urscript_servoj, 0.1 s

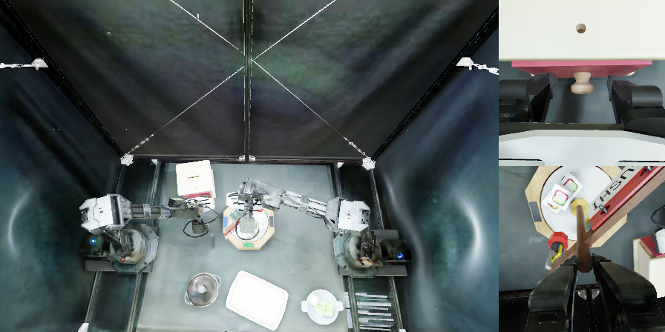R joints -14 23 -33 1 98 -101, 115 -12 246, 1 2 -100, 4 100 2, 15. L joints 20 4 41 42 47 69, 206 213 61, 49 9 -87, 18 -98 0, 57. Camera -206 -10 1247, 44 0 -90, 2 -100 1
servoj([-0.2488, 0.3955, -0.5756, 0.0090, 1.7116, -1.7594]) # right
rq_move(195) # right
servoj([0.3497, 0.0746, 0.7158, 0.7320, 0.8287, 1.2037]) # left
rq_move(27) # left

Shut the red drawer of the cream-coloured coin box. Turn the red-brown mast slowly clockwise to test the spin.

rq_move(255) # right
servoj([0.3995, 0.0830, 0.7053, 0.7455, 0.8113, 1.2415]) # left
rq_move(28) # left
